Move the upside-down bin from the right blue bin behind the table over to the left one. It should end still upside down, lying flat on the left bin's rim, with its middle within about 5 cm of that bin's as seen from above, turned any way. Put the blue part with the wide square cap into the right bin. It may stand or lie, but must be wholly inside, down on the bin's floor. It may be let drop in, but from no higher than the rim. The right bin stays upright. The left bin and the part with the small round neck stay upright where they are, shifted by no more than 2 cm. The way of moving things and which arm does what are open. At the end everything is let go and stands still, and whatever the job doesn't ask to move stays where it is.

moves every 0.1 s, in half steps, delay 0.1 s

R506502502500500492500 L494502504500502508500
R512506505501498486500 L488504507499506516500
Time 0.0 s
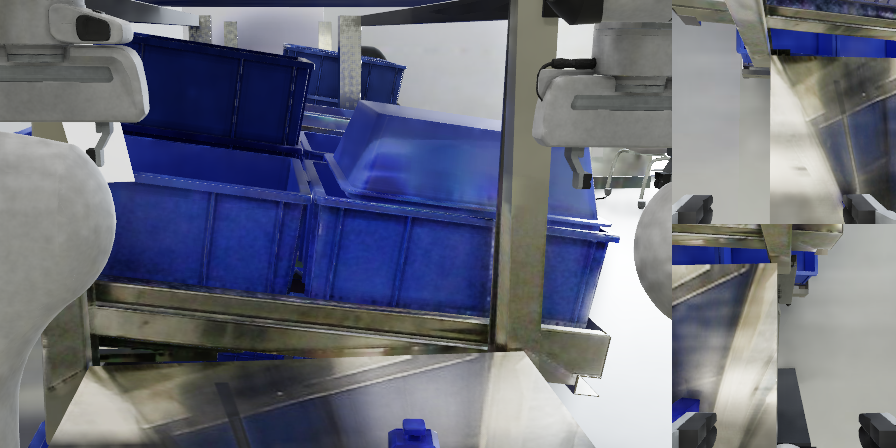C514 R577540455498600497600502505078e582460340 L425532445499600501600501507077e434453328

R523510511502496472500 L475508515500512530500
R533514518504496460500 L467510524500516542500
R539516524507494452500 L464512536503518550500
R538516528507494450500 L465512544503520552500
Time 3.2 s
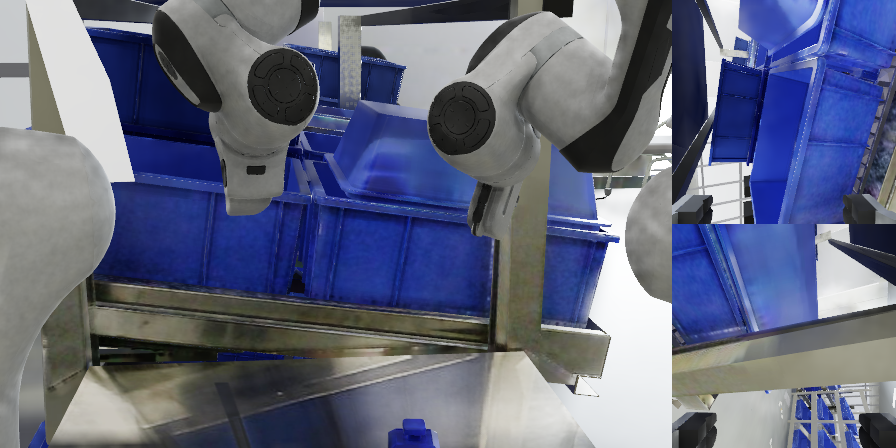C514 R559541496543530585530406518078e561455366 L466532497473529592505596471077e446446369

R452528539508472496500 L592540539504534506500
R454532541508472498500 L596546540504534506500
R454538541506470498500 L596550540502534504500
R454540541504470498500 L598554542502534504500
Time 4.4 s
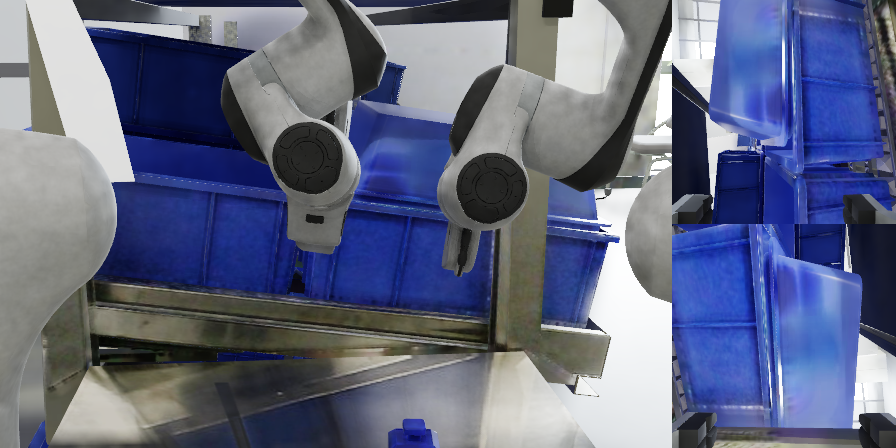C514 R543553510509523597517404521078e572455392 L499547508510525596486596477077e434454401

R498534540500490502500 L546542535500512506500
R500528532500492502500 L534534530500508504500
R502524528502494502500 L531530526502506504500
R502520526 L527526524502506504500
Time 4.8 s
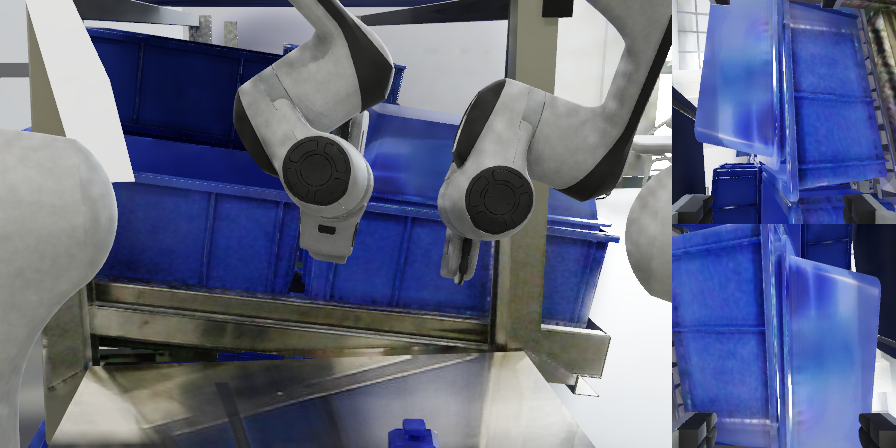C514 R543557514504524597516404523078e576456399 L504551512515526596483596477077e433458409

R505518524 L525524521502506504500
R505518522500496500500 L523524521
R507518522 L523524521
R507518520 L523524521
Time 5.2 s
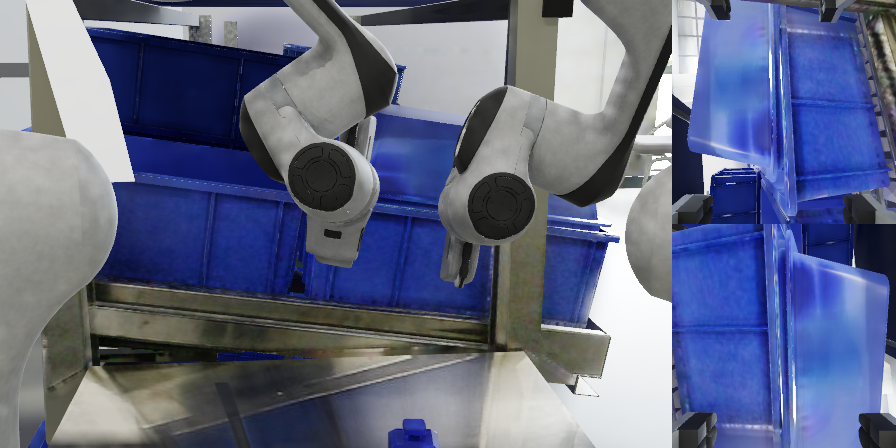C514 R543559516503523597516404522078e578458403 L506553513516526595482596477077e433460412

R507516518 L521522519
R505514516 L517520517e509518523
R503510512 L511516513e509514519
R503508510 L509514511
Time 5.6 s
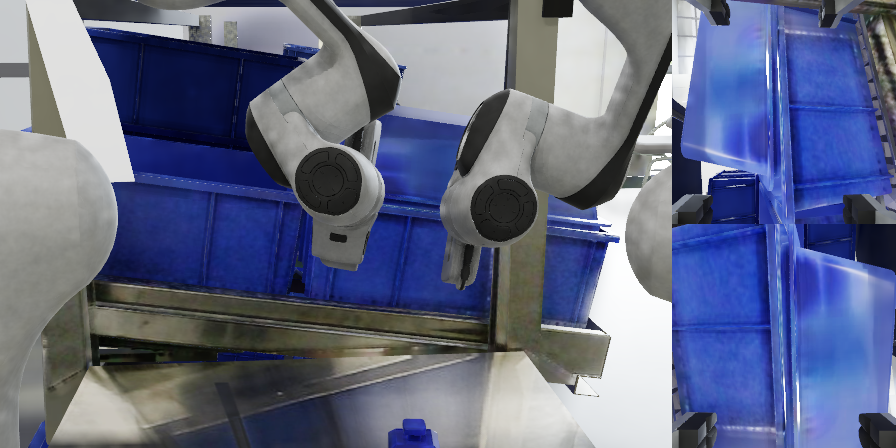C514 R544560518502524597517404523078e579458405 L508554515516526595482596477077e433462414

R504508508 L510510509
R504506508 L508510508
R504508506 L506508508
R502506506 L504508506
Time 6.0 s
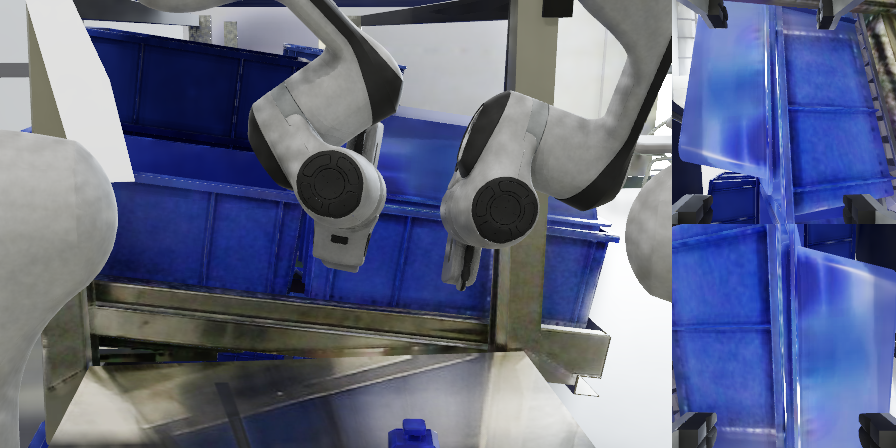C514 R544560518502523597516404523078e580459406 L508555515517525595481596478077e434463415

R500504504 L504506504
hold
hold
hold
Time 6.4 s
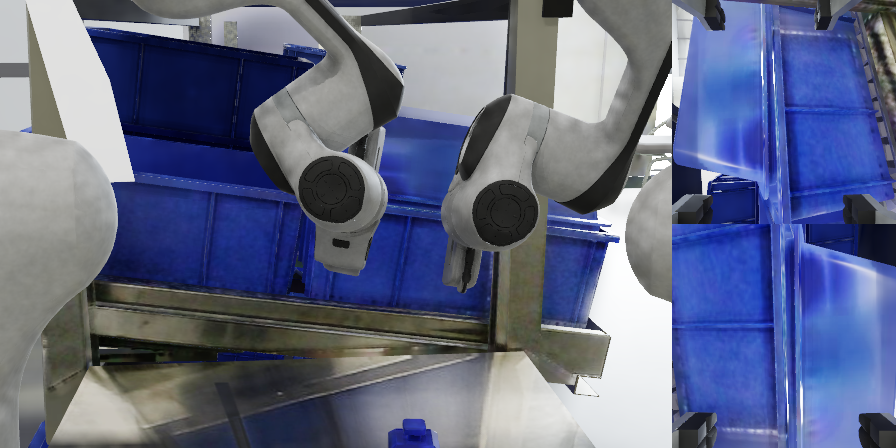C514 R544561519502523597516404523078e581459407 L509556516517525595481596478077e434464416

L498496498
L498496498
L498496498
L498496498
L498496498
L498496498
L498496498
R502498508500498500460 L500494502504502500460
R501498518500498500460 L504492508506502498460
R502498538500498500460 L509486525514500497463
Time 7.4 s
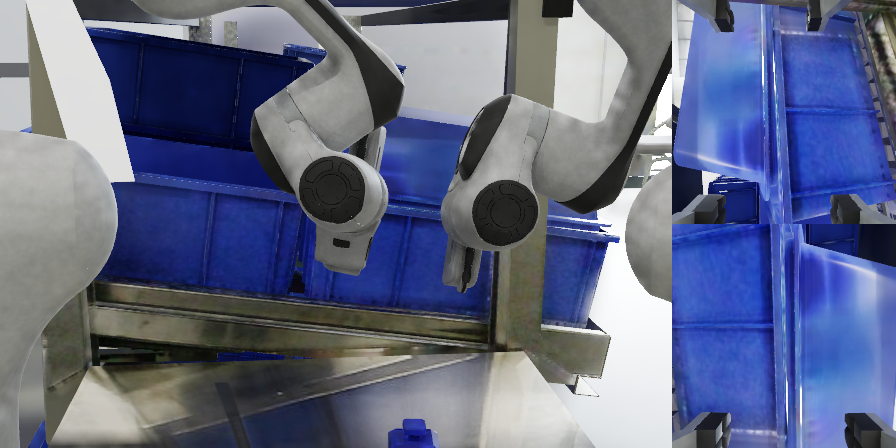C514 R544561520502523597516404522052e581459408 L509556516517525595480596479051e434464417

R505502550498498502481 L514484535518498495485
R503508546 L516492533514498495506
R503514546494498502500 L518500533512500493500
R500516542492498502500 L518504533512500493500
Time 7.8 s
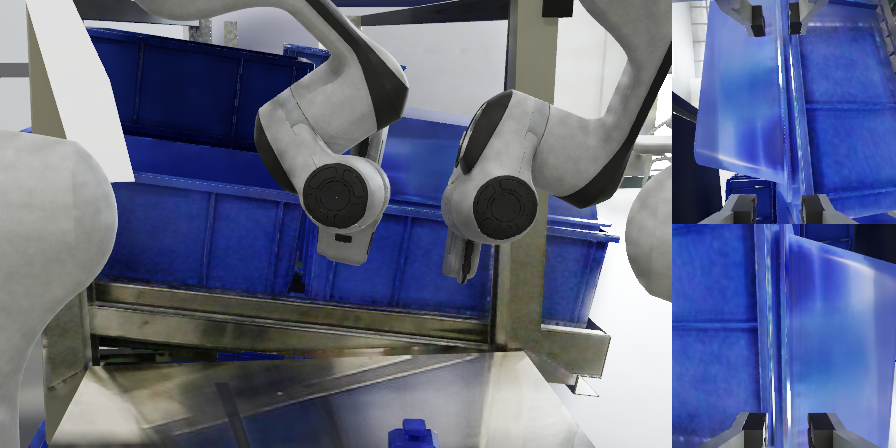C514 R545559525501521598515403521022e582461410 L511552520517516597480597488025e435465418

R498514538492496502500 L516504533513500491500e519522523
R498512534494496502500 L514506529510498493500e523520519
R498512528494496502500 L513506523506498492500
R499512526494498502500 L513504519506500492500
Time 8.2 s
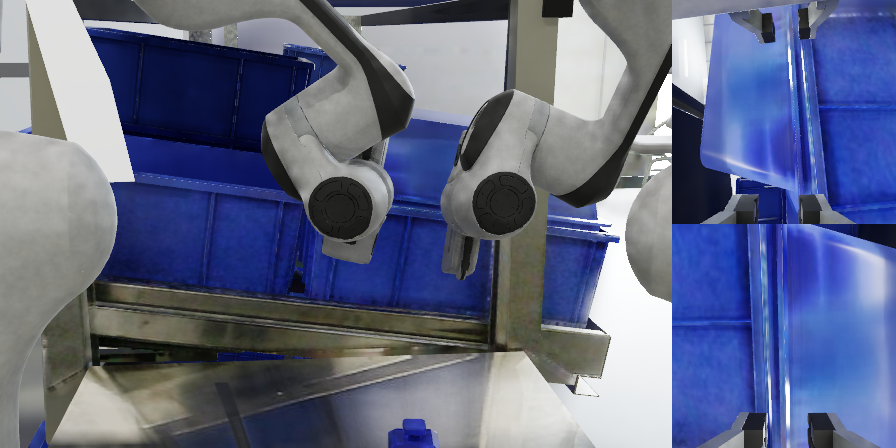C514 R545560529501522598515404522022e584463414 L512551524517510598481598493023e436467420

R499510524494498500500 L511504517504500492500
R497510526494498500500 L507504516504500492500
R497510522494498502500 L507506516502500494500e518510507
R495510518494498502500 L505508512502500494500e518508505
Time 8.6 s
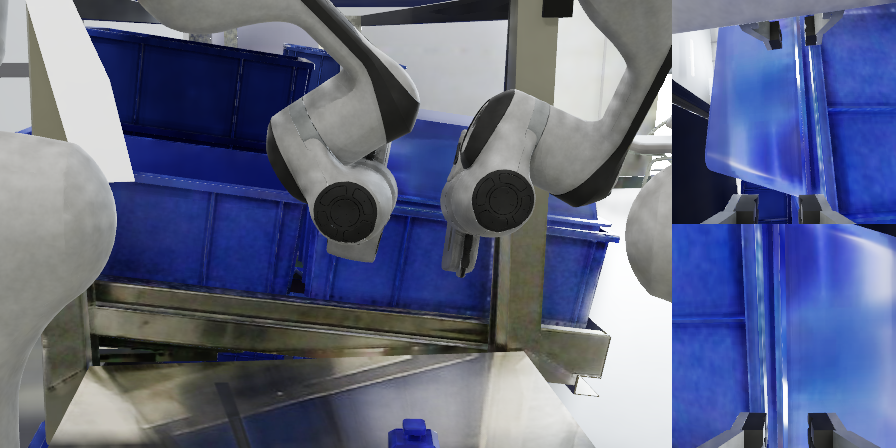C514 R545560532501522598515404522022e585464416 L513550525517507598482598496023e437468420

R495510512494498502500 L506508508
R496510508494498500500 L506506504
R496510504 L504504504
R496508504 L502504504
